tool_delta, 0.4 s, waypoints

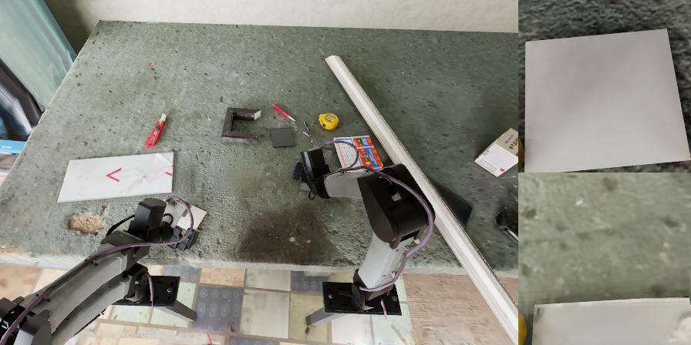R 215 820 521, 18 73 66, 97 -1 -25, 94. L -227 822 323, 31 79 53, 87 0 -50, 94. Camera 835, 2 84 53, 100 -2 0

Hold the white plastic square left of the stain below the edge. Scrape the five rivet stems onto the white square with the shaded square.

R497502500498499500500 L500499500501499499500
